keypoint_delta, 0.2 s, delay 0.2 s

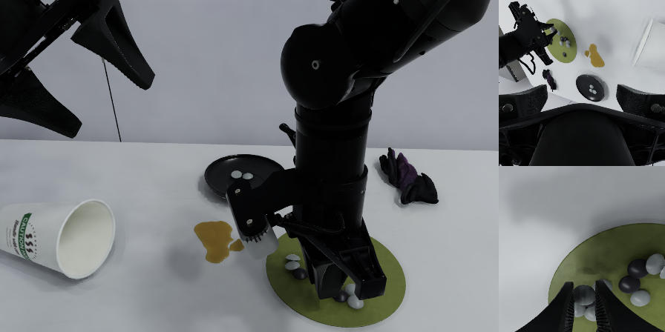R 78 301 274, 4 100 -4, -23 5 97, 14. L -136 134 340, 59 78 20, -81 55 21, 100. Camera 337, 1 52 86, 100 -1 0

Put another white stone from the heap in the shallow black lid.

R497488503492501512494498502 L500500500
